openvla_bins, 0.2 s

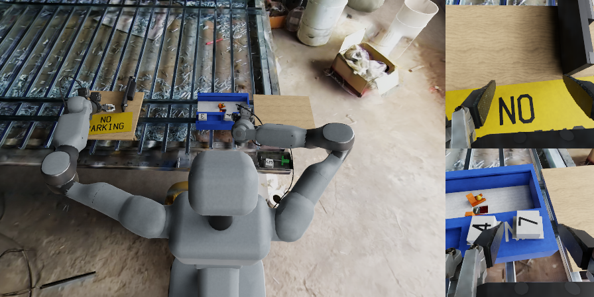R 105 -175 1280, 10 -32 94, 99 12 -6, 68. L -631 -213 1335, -6 -10 99, 100 -8 5, 80. Camera 1206, 3 -51 -86

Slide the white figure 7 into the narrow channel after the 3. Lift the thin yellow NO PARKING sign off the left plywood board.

128 128 128 128 128 128 174 124 127 129 128 127 126 204
